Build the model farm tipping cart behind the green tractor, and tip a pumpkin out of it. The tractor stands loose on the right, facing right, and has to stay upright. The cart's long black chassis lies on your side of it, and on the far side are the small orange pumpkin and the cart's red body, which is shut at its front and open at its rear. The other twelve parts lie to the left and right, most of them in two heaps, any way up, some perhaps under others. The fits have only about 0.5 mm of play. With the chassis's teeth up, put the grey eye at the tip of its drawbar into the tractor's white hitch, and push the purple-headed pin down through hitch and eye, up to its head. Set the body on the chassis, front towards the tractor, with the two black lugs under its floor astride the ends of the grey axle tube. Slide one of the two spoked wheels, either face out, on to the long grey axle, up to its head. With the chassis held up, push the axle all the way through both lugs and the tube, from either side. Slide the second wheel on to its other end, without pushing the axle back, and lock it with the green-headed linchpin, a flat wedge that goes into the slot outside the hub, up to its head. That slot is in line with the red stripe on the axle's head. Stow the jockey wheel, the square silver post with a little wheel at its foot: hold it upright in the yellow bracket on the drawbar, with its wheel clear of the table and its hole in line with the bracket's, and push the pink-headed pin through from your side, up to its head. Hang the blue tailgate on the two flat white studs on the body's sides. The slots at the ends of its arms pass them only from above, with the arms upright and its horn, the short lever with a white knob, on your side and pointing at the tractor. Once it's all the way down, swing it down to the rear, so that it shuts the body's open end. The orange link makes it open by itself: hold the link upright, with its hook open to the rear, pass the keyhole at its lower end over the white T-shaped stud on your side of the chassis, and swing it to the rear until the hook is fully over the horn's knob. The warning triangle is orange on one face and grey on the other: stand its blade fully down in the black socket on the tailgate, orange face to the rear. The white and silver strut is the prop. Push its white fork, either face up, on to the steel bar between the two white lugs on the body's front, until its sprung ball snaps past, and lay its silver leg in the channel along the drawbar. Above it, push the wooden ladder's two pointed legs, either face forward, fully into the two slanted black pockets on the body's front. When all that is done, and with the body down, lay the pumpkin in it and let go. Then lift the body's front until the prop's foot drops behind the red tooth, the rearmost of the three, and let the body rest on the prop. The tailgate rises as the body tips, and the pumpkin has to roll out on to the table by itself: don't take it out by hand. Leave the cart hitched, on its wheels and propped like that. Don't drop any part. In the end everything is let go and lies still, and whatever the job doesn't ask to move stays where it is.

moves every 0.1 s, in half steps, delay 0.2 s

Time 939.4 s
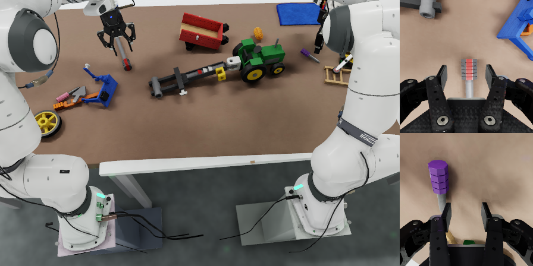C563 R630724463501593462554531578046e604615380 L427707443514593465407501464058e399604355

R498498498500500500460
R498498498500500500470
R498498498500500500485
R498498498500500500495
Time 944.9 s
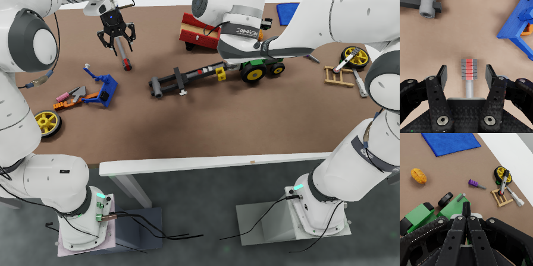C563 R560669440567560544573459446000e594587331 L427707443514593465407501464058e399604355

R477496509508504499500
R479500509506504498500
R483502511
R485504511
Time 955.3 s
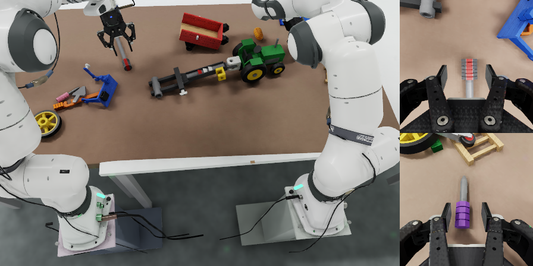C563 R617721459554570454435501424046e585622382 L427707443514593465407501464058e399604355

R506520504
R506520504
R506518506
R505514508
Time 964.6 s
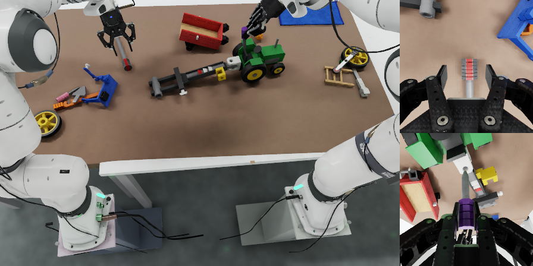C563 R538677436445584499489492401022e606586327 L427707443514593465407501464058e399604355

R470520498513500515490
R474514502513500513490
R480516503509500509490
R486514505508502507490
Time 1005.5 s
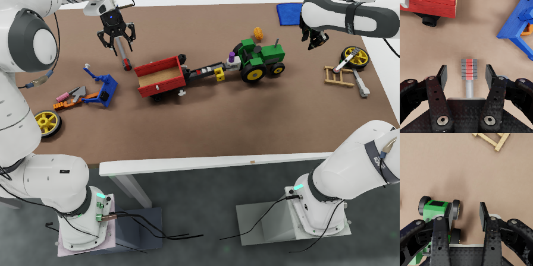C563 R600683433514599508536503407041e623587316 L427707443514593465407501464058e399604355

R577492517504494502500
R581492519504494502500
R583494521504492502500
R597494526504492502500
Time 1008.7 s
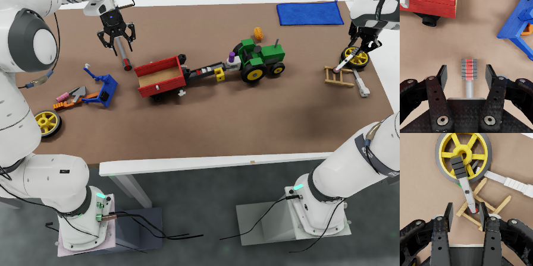C563 R652699443506599511542507410041e619587330 L427707443514593465407501464058e399604355

hold
hold
R498500496
R498498496
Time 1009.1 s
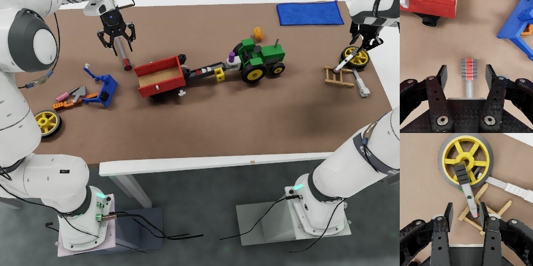C563 R653699444508599510543506410041e618587332 L427707443514593465407501464058e399604355

R498498496
R496498496
R496498498
R496498498
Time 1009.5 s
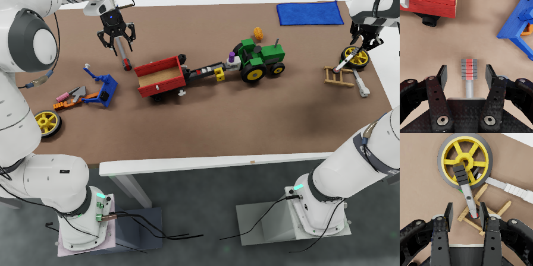C563 R654699444508599510543506410041e617587332 L427707443514593465407501464058e399604355

R496498498
R496498498
R496502498502496498500
R496504498504492494500
R498512498507486484500
R498520494508480476500
R495526492510478469500
R493528491510478467500
R495528490510478467500
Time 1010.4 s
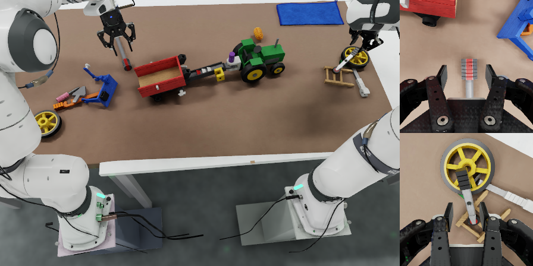C563 R655700445515598513550504413041e617587332 L427707443514593465407501464058e399604355

R497528490510478467500
R501530490508482472500
R503532492507488478500
R504536494505494486500
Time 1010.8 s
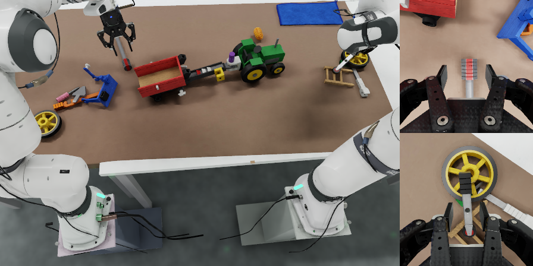C563 R654705445532592521561497421041e617587332 L427707443514593465407501464058e399604355

R510540497503498490500
R512536499501500492500
R514538501499500492500
R516538501499502492500
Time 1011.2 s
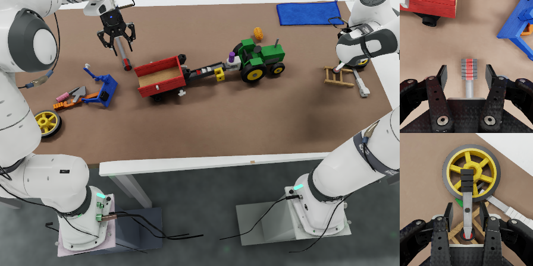C563 R653708445533591525564498423041e617587332 L427707443514593465407501464058e399604355

R514538501499502492500
R514532501498502494500
R512530499500504494500
R512530499500504496500
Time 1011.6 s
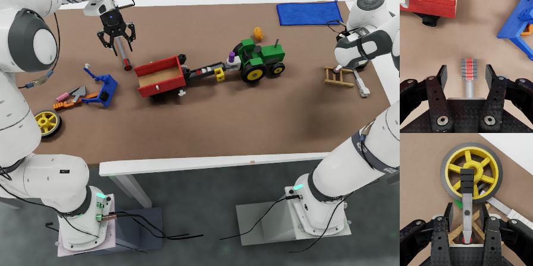C563 R654712445534591525565496424041e615587336 L427707443514593465407501464058e399604355

R512530499
R512530499
R510530499
R508526499
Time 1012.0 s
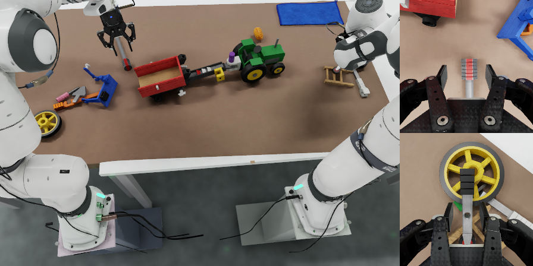C563 R654713446535590525565497424041e613588338 L427707443514593465407501464058e399604355

R508524499
R506520496
R506518496
R506518496
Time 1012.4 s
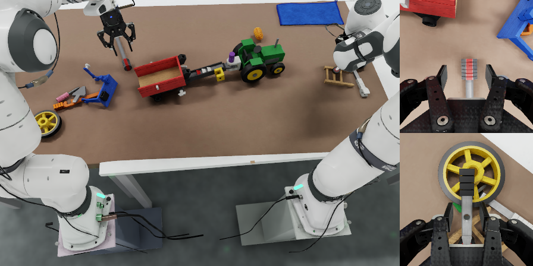C563 R655714446535590525565496424041e613588339 L427707443514593465407501464058e399604355

R506518498
R504516498
R502514500
R502508500
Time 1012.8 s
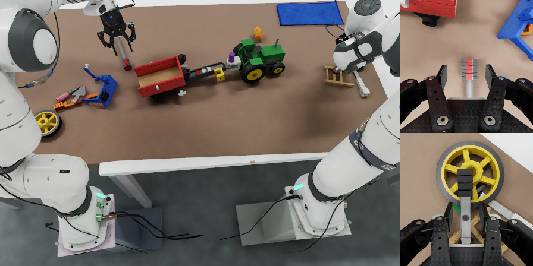C563 R655715445536590525564496423041e612588340 L427707443514593465407501464058e399604355

hold
R502496502
R502492502
R502492502
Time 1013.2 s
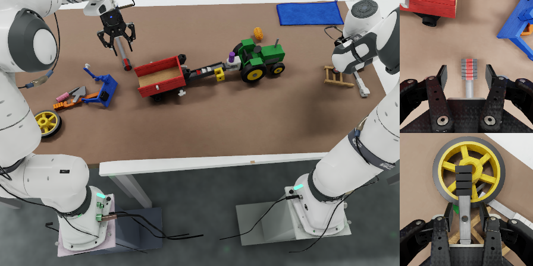C563 R655717445536590524563495423041e611589342 L427707443514593465407501464058e399604355

R500492502
R500492502
R500494502
R500494500
R500496500
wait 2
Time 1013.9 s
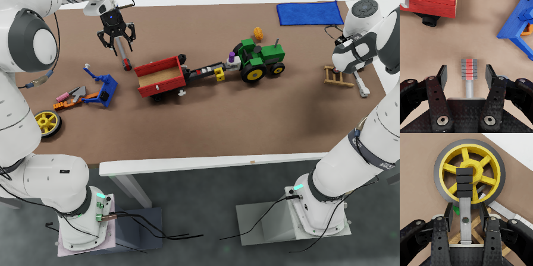C563 R656717446536590524563495423041e611589342 L427707443514593465407501464058e399604355

R498498496
R498498496498498500460
R498498496498498500460
R498498496498498500460
R498498496498498500476
R498498496498498500483
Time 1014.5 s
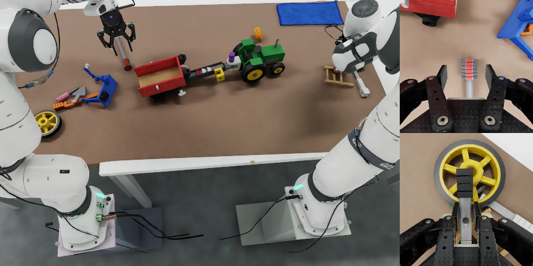C563 R656717446536590524563495423020e611589342 L427707443514593465407501464058e399604355

R498498496498498500483
R498498498500500500483
hold
hold
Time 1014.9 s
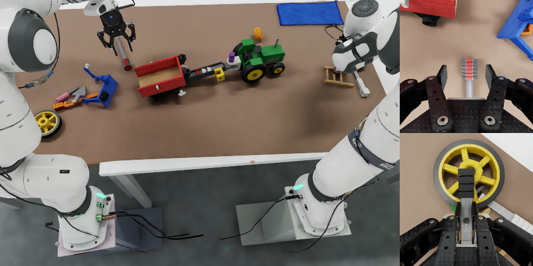C563 R656717445537590524563495423017e611589342 L427707443514593465407501464058e399604355

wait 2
R498494498
R498484498
R498464500
R496444502
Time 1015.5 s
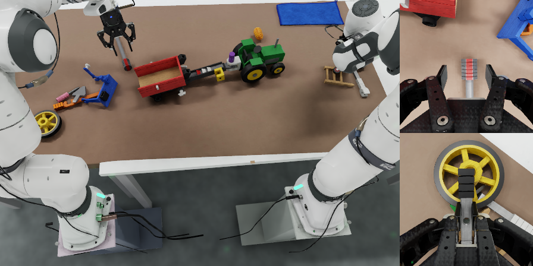C563 R656716445537590524564495423017e612589341 L427707443514593465407501464058e399604355

R494440506502508504490
R489440511504514506490
R483460519505526510490
R472482524507538516490
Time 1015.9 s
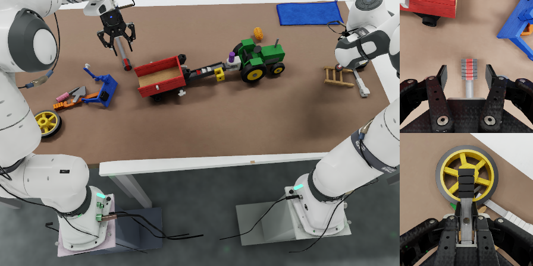C563 R656709445537590523562495422017e615587335 L427707443514593465407501464058e399604355

R466502532505548518490
R464512536505552518490
R469518542503554516490
R475524546503556514490
